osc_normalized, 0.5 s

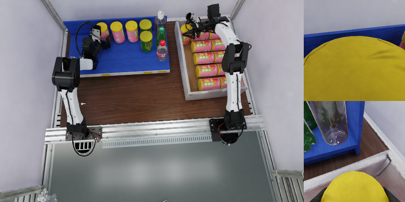R 580 -220 106, 29 81 -52, 94 -33 1, 69. L 585 278 105, 93 -32 -18, -33 -95 0, 79. Camera -181 21 1031, 32 -1 -95, -6 -100 -1

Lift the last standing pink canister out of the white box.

[-0.138, -0.026, 0.536, 0.012, -0.022, -0.020, -0.26, -0.479, -0.015, 0.293, 0.054, 0.047, -0.162, -0.68]
